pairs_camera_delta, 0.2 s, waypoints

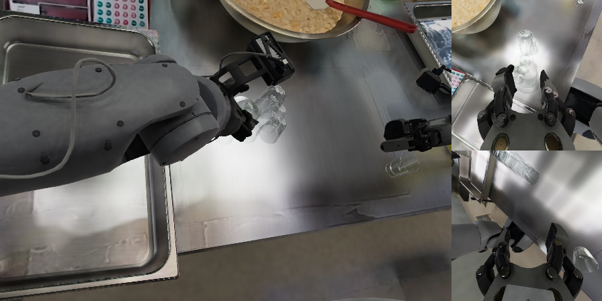R 320 -19 715, -85 17 50, 44 -30 85, 78. L 29 -68 607, 37 -11 92, 55 83 -12, 47. Camera 704, 26 -39 -88

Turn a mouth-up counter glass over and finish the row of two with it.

R: position x=+18 y=+6 z=+13 rotation rx=+3.2 ry=+3.8 rz=-0.8 grip=+1 | L: position x=+2 y=-10 z=+4 rotation rx=-2.8 ry=-3.8 rz=+0.8 grip=-6
